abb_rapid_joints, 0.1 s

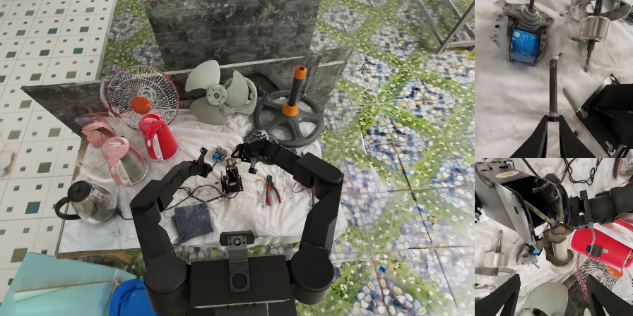R joints -73 24 91 -65 44 15 -43, 568 -26 202, 11 72 -69, -4 69 72, 64. L joints 58 -23 -86 45 88 -17 -32, 589 117 58, 32 -55 -77, -54 -78 33, 11. Camera -92 1 1385, 49 -2 -87, -6 -100 -1
T_ROB_R: MoveAbsJ [-73.4,24.5,91.4,-64.7,44.5,14.6,-42.7], vmax, fine, tool0;
T_ROB_R: g_MoveTo 64.1;
T_ROB_L: MoveAbsJ [58.3,-22.7,-85.9,45.2,87.7,-17.2,-32.1], vmax, fine, tool0;
T_ROB_L: g_MoveTo 10.9;

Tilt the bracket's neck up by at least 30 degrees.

T_ROB_R: MoveAbsJ [-73.9,24.0,91.7,-64.5,44.6,14.7,-42.8], vmax, fine, tool0;
T_ROB_R: g_MoveTo 65.7;
T_ROB_L: MoveAbsJ [57.1,-20.6,-86.4,39.8,86.9,-19.5,-30.7], vmax, fine, tool0;
T_ROB_L: g_MoveTo 0.0;
